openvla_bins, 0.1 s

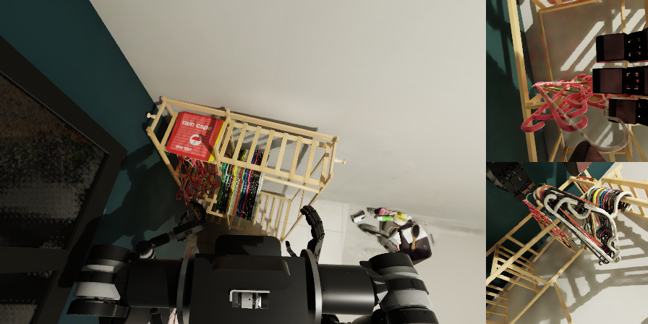R 235 360 1174, -66 -57 -50, 24 -78 57, 117, tips -37 84 167, 69 210 227, 66 239 203, 64 257 170. L -290 266 1341, 19 -5 98, -59 79 16, 35, tips -23 -99 156, -25 -148 162, -40 -152 125, -39 -170 99. Camera 1368, -1 -38 -93

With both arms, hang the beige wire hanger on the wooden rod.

128 128 128 128 128 128 255 128 128 128 128 128 128 128 128 128 128 128 128 128 127 124 126 130 126 72 128 128 128 128 128 128 128 128 128 128 128 128
